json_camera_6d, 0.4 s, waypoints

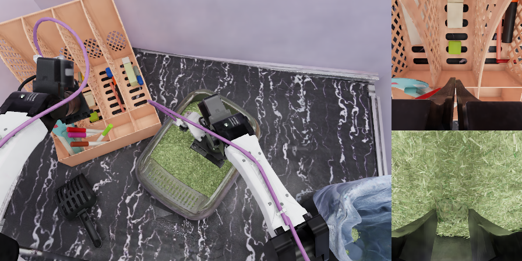R 70 71 757, -16 22 96, 55 -79 27, 44. L -318 -52 710, -20 -17 96, 92 -36 13, 0. Camera 775, 0 -33 -94
{"right": {"position": [0.070, 0.071, 0.757], "rotation": [-0.817, -0.577, -0.002, 0.554, -0.786, 0.273], "gripper": 0.044}, "left": {"position": [-0.318, -0.052, 0.710], "rotation": [-0.325, -0.917, -0.233, 0.924, -0.360, 0.129], "gripper": 0.000}}

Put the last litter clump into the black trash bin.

{"right": {"position": [0.081, 0.033, 0.611], "rotation": [-0.681, -0.705, -0.199, 0.665, -0.709, 0.234], "gripper": 0.000}, "left": {"position": [-0.318, -0.052, 0.711], "rotation": [-0.324, -0.917, -0.232, 0.924, -0.359, 0.129], "gripper": 0.000}}
